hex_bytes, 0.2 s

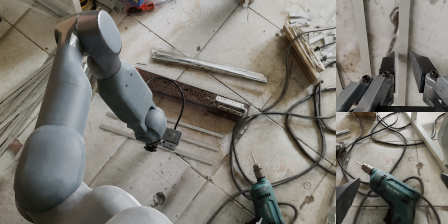R 305 1212 -34, 46 58 67, 81 3 -58, 101. L -42 1427 245, 3 100 -1, -32 0 -95, 20. Camera 1441, 0 97 24, 100 0 0

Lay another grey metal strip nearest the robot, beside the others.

80080080080080080000071E8146307FC7F37FAC46
